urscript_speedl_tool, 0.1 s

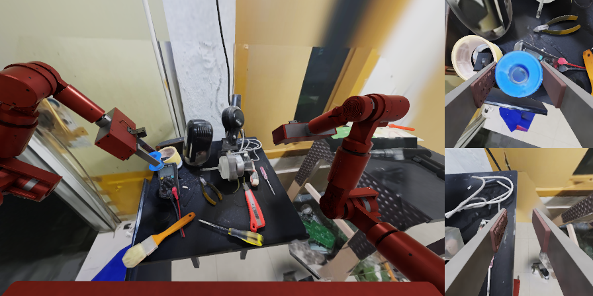R 237 344 484, -10 74 66, 99 0 15, 32. L -231 335 382, 42 88 20, 43 0 -90, 52. Base. Head 0 37. Camera 469, 0 61 79, 100 0 0

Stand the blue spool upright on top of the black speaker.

speedl(in_tool([0.000, 0.000, 0.000, 0.00, 0.00, 0.00]), a=5) # right
rq_move(167) # right
speedl(in_tool([0.076, -0.151, 0.025, 0.42, 0.05, -0.88]), a=5) # left
rq_move(225) # left
set_base([0.000, 0.000, 0.00])
set_head([0.00, 0.00])
